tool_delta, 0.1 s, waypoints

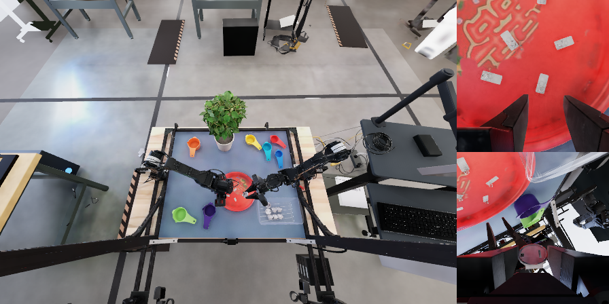R 103 896 161, -87 38 -32, 10 -49 -86, 32. L -21 973 184, 36 93 -10, 2 -11 -99, 27. Camera 1035, 0 90 43, 100 0 0

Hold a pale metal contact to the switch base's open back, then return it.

R500501500499500499468 L497499503502494527501
